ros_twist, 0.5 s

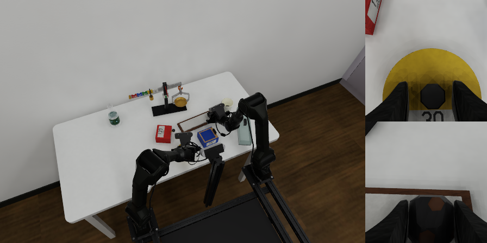R 414 -262 36, 84 5 -55, 6 -100 0, 33. L 247 -15 72, 55 -17 -81, -30 -95 0, 34. Camera -316 243 1181, 53 -23 -81, -40 -92 0

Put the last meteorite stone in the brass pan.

right_twist: {linear: {x: 0.079, y: 0.052, z: 0.090}, angular: {x: -0.04, y: -0.20, z: -0.13}}
right_gripper: {position: 0.022}
left_twist: {linear: {x: -0.001, y: 0.001, z: -0.002}, angular: {x: 0.00, y: 0.00, z: 0.01}}
left_gripper: {position: 0.036}
